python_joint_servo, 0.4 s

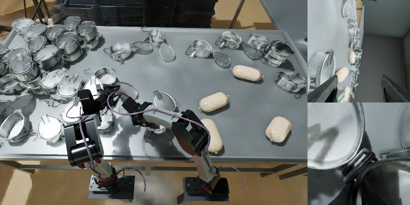R joints 50 121 87 -39 18 31, 334 99 84, 42 2 -91, 27 -96 10, 8. L joints 20 94 41 37 59 -81, 414 219 223, 76 -64 -15, 17 -3 99, 53. Camera -125 39 969, 54 0 -84, 2 -100 2
right.servo_j([0.878, 2.108, 1.525, -0.689, 0.312, 0.538])
right.gripper.move(0.008)
left.servo_j([0.341, 1.643, 0.715, 0.638, 1.024, -1.410])
left.gripper.move(0.053)

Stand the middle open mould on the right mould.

right.servo_j([0.747, 2.027, 1.769, -0.820, 0.217, 0.337])
right.gripper.move(0.000)
left.gripper.move(0.055)
